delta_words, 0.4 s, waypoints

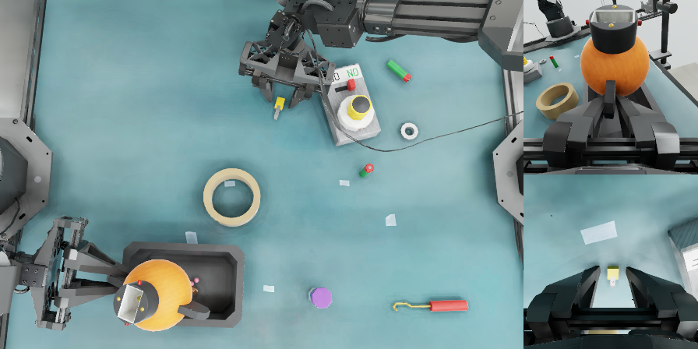R 50 767 302, -6 98 -21, 97 0 -26, 32. L -189 671 -14, 97 18 -14, -18 23 -96, 10. Camera 781, 2 98 20, 100 -2 0

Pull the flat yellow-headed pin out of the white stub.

R right 22 up 101 near 6 tipaway 7 ccw 8 tipleft 7 open 17 L right 20 up 50 away 23 tipaway 16 cw 2 tipright 7 close 10
